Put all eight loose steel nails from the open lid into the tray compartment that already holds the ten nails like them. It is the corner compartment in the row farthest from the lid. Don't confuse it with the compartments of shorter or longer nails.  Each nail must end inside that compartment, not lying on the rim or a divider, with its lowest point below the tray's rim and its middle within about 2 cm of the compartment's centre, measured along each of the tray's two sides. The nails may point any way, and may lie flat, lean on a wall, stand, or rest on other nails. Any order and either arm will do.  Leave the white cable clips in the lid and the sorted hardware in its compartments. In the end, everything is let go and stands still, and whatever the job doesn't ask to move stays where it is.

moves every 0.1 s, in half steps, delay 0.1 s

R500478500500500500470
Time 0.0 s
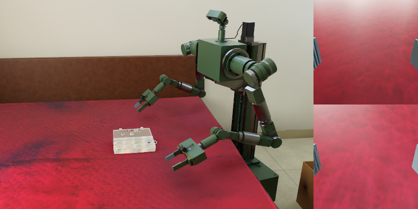C520 R463697773427563473466501594086e582685830 L515694581412537469466499594086e656687631

R501458498500498500470 L500496496
R499472497500498500486 L500494496
R500494500 L501496496
L501498496
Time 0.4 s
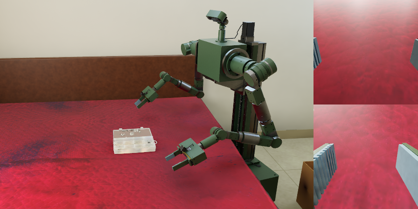C520 R463691773427562472465501594056e579686830 L515694581412537469466499594086e656687631

L501498496
L501496496
L500496496
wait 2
R497504490498500499500e493502495
R496510464494498493500e474508488
R494516430486494486500e448516480
R491520398480492480500e422518473
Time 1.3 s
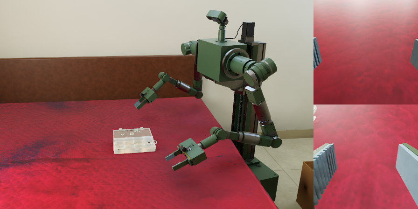C520 R462694766431565468464508593056e572687828 L515694581413537469466499594086e656687631

R491522375479490475500e399518467
R493520363483488472500e382512462
R496518362488488470500e369504457
R499516371495490468500e359492454
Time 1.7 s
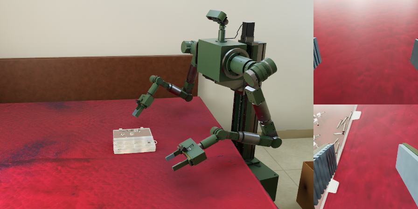C520 R461699737450573453461529587056e549689820 L515694581413537469466499594086e656687631

R500514387501490468500e351478453
R493512410511494470500e350464455
R483508436519500473500e352450456
R473502464525506479500e363438460
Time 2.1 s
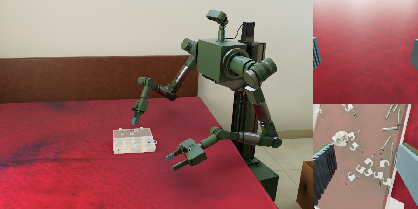C520 R461703717471586457466533588056e519682811 L515694581413537469466499594086e656687631

R464498487527510485500e377432465
R456492505528514489500e393430471
R451486518526516495500e410430477
R456482522522516498500e430440482
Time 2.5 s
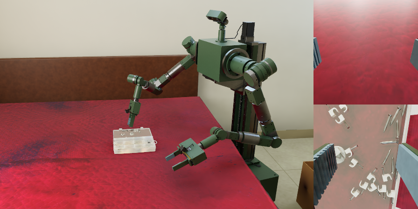C520 R453703716477595478478517596056e496669804 L515694581413537469466499594086e656687631

R464484521518514498500e450452486
R481488512509508499500e472472494
R492496504e490490498
R497500501
